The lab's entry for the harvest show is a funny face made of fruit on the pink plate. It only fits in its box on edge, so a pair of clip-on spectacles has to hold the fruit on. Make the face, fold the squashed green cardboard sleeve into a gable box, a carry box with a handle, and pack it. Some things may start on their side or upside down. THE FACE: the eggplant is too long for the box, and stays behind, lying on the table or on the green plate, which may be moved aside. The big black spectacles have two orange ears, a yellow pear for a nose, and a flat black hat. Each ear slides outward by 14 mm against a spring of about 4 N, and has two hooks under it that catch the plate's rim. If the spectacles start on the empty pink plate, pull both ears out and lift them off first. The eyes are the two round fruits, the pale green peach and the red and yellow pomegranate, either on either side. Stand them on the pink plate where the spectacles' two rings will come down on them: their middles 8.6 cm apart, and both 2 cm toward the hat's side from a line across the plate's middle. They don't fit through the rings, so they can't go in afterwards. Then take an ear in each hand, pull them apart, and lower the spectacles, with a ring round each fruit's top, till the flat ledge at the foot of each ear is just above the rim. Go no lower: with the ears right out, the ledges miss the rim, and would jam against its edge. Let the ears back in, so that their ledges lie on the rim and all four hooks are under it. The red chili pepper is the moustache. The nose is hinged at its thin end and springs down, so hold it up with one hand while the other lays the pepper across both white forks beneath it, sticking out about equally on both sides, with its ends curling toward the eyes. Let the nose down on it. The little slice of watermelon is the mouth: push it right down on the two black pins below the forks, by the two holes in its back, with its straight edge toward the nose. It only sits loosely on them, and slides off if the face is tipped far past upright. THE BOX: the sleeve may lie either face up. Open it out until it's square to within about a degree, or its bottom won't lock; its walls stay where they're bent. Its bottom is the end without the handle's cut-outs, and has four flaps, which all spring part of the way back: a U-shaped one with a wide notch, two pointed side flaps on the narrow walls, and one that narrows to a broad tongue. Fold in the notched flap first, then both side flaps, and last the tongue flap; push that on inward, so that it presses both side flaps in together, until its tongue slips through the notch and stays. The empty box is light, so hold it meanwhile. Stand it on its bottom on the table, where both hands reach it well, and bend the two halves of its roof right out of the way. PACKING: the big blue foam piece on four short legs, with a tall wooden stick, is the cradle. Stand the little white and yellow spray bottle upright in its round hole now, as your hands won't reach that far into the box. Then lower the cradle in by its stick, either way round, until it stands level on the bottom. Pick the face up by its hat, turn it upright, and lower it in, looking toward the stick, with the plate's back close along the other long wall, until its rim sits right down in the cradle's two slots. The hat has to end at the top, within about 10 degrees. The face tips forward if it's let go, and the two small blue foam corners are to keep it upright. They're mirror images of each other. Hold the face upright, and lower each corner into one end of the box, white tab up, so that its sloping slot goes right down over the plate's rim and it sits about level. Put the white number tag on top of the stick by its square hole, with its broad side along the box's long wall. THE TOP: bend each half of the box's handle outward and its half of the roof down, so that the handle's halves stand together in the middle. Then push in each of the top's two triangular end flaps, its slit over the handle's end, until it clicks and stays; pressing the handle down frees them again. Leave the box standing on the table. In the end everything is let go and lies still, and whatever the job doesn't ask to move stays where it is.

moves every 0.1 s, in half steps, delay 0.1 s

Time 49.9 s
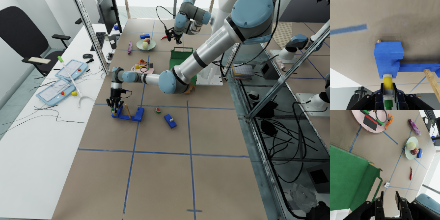C556 R530677554499582557463446576033 L408732400486570430598499479026

R473498536462476491506
R473500536462476491506
R473502538462476491508
R473504538460474491500
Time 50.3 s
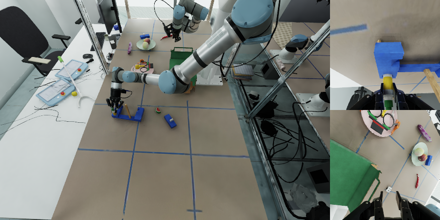C556 R526677558498590544453460579038 L408732400486570430598499479026

R474504534463476493500
R474508534461474493500
R476510532459472494500
R479510527463476495500
